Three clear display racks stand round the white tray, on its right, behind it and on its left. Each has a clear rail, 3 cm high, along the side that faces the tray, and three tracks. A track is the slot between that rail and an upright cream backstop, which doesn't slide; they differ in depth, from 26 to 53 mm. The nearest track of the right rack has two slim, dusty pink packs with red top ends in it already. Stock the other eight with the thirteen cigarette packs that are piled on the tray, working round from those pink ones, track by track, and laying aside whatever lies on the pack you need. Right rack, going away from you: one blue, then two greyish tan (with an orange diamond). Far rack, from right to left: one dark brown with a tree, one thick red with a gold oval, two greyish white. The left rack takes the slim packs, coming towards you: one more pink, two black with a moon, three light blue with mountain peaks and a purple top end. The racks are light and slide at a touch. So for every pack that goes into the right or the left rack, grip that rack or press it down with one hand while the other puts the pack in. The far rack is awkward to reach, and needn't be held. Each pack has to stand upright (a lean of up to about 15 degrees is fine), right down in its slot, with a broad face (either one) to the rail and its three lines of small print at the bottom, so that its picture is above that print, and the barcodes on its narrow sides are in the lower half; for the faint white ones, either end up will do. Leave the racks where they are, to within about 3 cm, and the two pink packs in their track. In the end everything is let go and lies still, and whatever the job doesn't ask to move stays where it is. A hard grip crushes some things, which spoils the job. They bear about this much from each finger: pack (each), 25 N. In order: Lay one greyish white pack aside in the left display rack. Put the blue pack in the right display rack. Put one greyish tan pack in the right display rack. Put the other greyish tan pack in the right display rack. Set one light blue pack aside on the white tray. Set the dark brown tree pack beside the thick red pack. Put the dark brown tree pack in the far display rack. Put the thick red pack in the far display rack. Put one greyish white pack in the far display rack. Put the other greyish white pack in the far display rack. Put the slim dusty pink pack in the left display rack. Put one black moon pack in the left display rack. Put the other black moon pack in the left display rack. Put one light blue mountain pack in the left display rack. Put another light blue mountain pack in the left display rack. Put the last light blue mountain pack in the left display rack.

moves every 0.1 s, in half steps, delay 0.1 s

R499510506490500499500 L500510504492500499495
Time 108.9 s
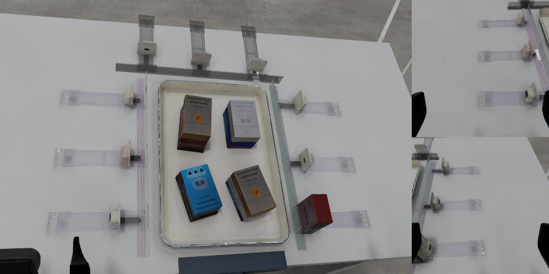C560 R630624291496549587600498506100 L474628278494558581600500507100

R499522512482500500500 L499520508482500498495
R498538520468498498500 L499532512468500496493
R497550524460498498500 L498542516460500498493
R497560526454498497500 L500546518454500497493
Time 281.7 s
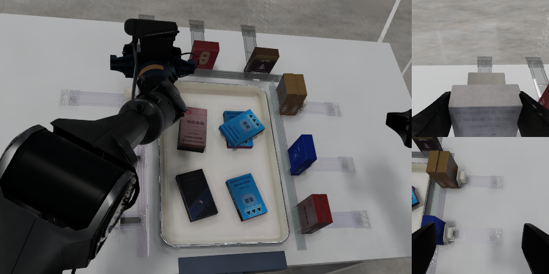C560 R619620334486575565598503518073 L505642376494541591600498508052

L490524549533500508500
L503520547536506504506
L510514539532510502500
L515510532526510499500
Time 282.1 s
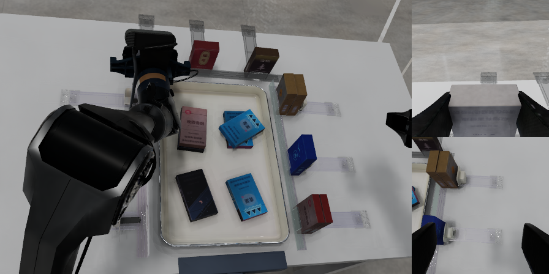C560 R619620334486575565598503518073 L504646382492526596600500508050

L509510531518508498506
L502512534510504499500
L496512536
L494512534
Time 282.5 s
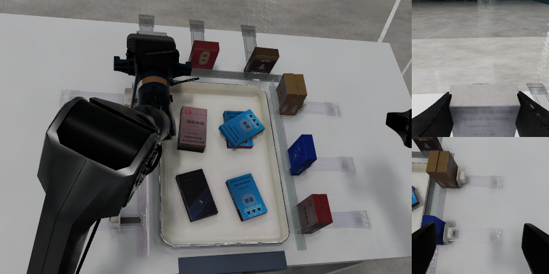C560 R619620334486575565598503518073 L506647386496517598600498504049

L495514524
L496518516
L497522512498502502500
L497524512496502502500
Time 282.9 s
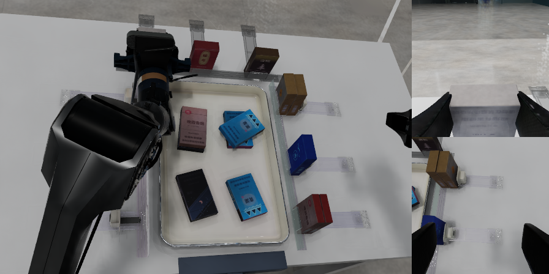C560 R619620334486575565598503518073 L506649388496516599600498505049

L496528514492502501500
L496530514488500501500
L497526512490500501500
L495526509490500503500
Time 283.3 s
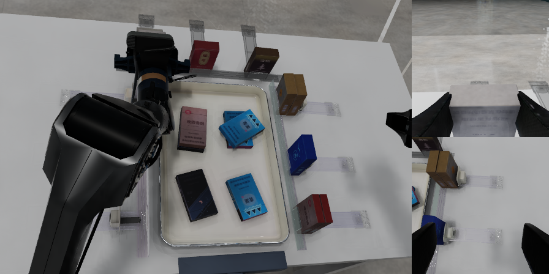C560 R619620334486575565598503518073 L506651389497519598600497504049

L493528507490500503500
L493528507490500503500
L493528507490500501500
L491528507492498501500
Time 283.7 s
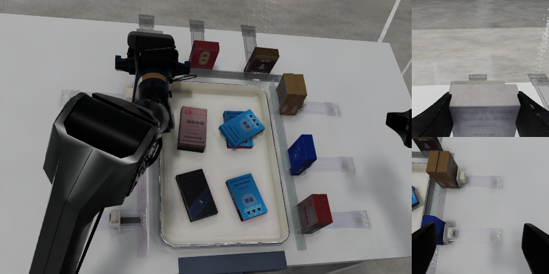C560 R619620334486575565598503518073 L506654390498523597600497503049

L491524507494498501500
L491518507
L493514507
L493512505
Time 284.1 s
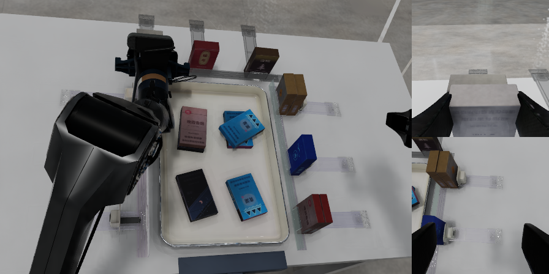C560 R619620334486575565598503518073 L506656390497525597600497504049

L493512505
L493512505
L493510505
L496506504
L498502502
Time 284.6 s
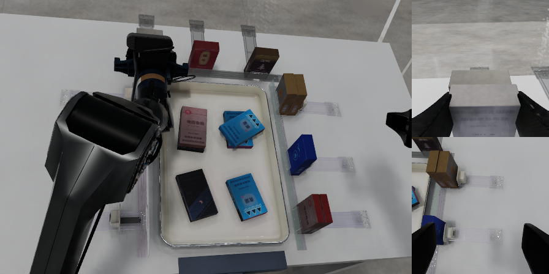C560 R619620334486575565598503518073 L506657390497526596600497504049

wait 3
L500504500
L500510500
L500508500500500500534
L500508500500500500534
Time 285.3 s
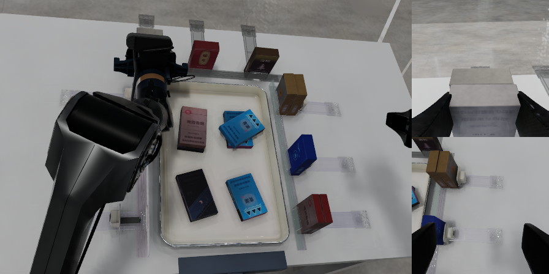C560 R619620334486575565598503518073 L505657390497527596600498504056

L498506500500500500521
hold
hold
hold
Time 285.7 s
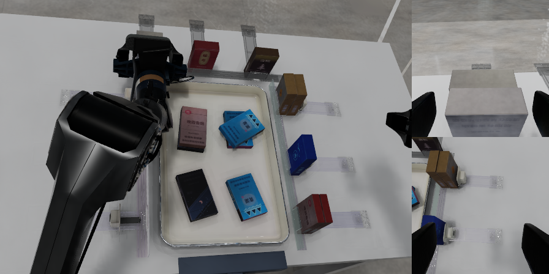C560 R619620334486575565598503518073 L505658390496527596600498504082

hold
R481510508494500503505 L504488480
R462518516487498509505 L504476460
R441526524479500512500 L504454448498506502500
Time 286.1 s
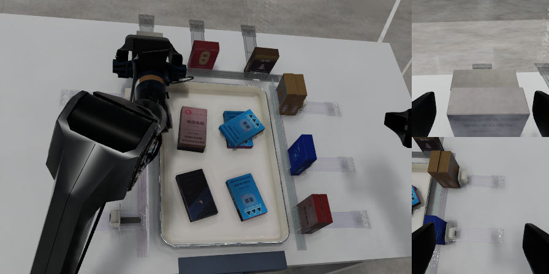C560 R618620334485575564598505518075 L504658389496527596600498505082

R430532530475500511500 L508432447498512502500
R433532527475502511500 L509428455496514504500
R435534525475504507500 L504428462491518507500
R433532527475506505500 L496428465487522513500
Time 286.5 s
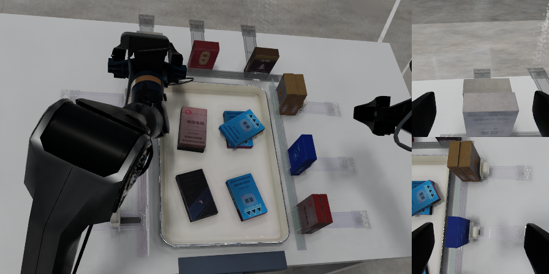C560 R606626338479582554598514517077 L505648383500528596600498501082

R428534528473506503500 L489426469484524516500
R428536528474508501500 L470430466482522518500
R428538528476510499500 L460440463478518518500
R430538528478510498500 L452446460476516517500
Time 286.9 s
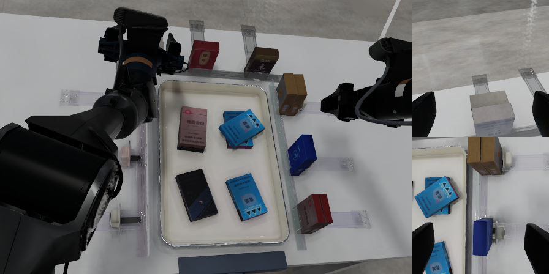C560 R594632342478588542598519511077 L502636379508535593599504490082

R430540528483512494500 L451468454473514511495
R432540529485512492500 L453482454471512505495
R432540529485512492500 L453490452470508499493
R433540527489512491500 L459512449470508495493
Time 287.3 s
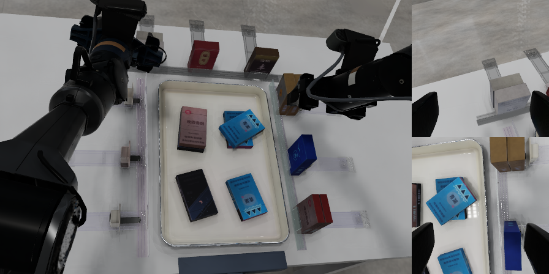C560 R582639346482592535598518504077 L493631373512549586598507483077

R431540526491512491500 L464532446471506491493
R433540527493512491500 L470544446471506489493
R431540524495510491500 L476556441471506487493
R431540520497506492500 L483562436471504487493
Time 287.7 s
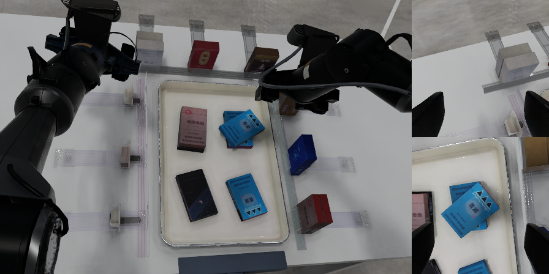C560 R569645351487594531599514497077 L486636365515562577598500481066

R430540516499504492500 L485564434471504487493
R430542514501504492500 L488564432473502487493
R430544510501502492500 L490562430474500485493
R431544508501500492500 L494562431474500485493
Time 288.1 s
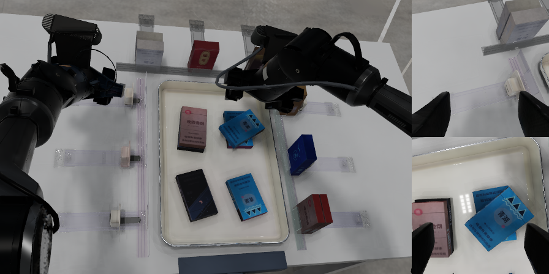C560 R557652353490595531599512495077 L481647356518572567598491483056

R431546504501498492500 L496558427474500485493
R431546502503498492500 L500558426476500485493
R437544501503498492500 L502554428476500485493
R458532501501498494500 L506536446483500488493
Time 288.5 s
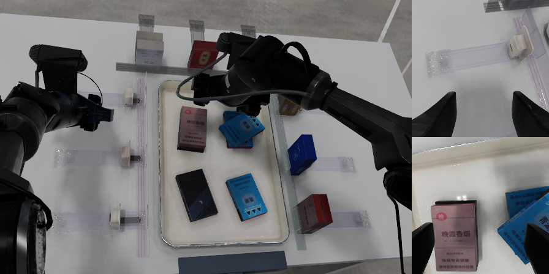C560 R544660354492595532600509497077 L479658345522579557598483487045

R476528501499500494500 L509528455485500488493
R486526502499500494500 L511526457487502488493
R490524503499502492500 L511524457487502490493
R490522501499500492500 L510522461489502491493
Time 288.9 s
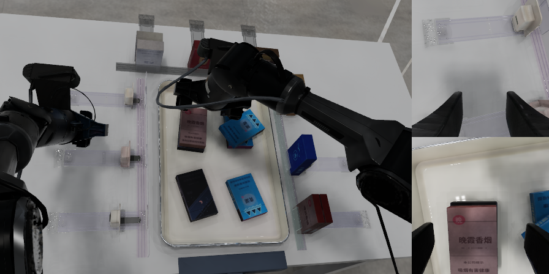C560 R538665354493595532600508498077 L478663339524583551597478490035

R492518499499500494500 L512518465491502491493
R496514500499500494500 L512514469491502493493
R498512502 L513512471493502493493
R498512502 L511512473493500491493
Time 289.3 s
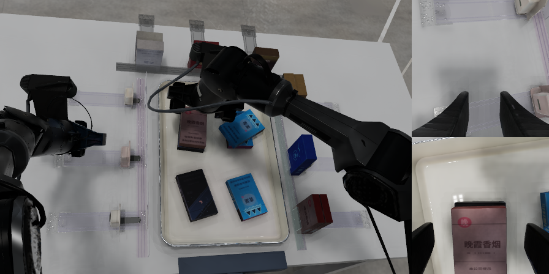C560 R536668354495595531600506498077 L478665335525584548597475492024

R498512500 L511512473493502493493
R498512500501500494500 L511510475493502493493
R500508500 L512508479495502493493
R502504500 L512506483495502493494
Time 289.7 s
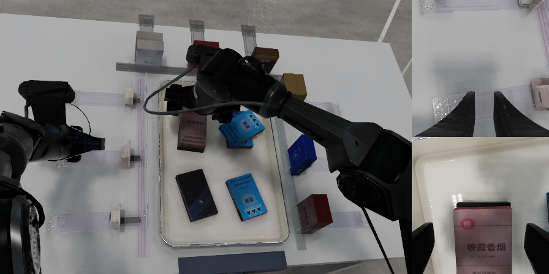C560 R535670354495595531600506498077 L477667333526585546596474494014

R504502500 L514504485496504496495
R504500502 L513502487496504496495
L513502487496504496495
L513502487496502496500
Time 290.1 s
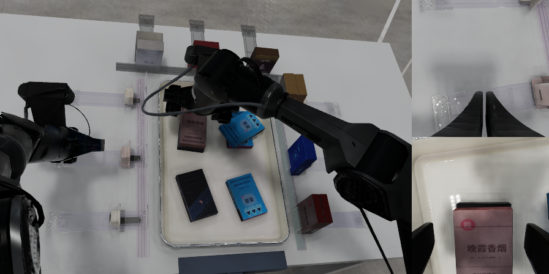C560 R535670354497595531600504498077 L478667332526585546596473494001

L511502489
L507500495
L502498498
L500498500502502498506
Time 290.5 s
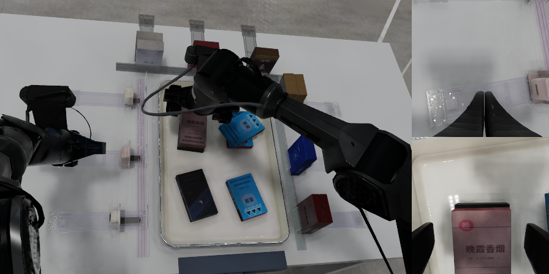C560 R536670354497595531600503498077 L479668331528585544596472494000

hold
hold
hold
hold
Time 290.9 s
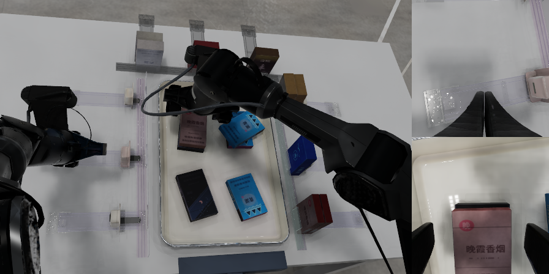C560 R535670354497595531600503498077 L479668331529585544595471492000

hold
hold
hold
hold
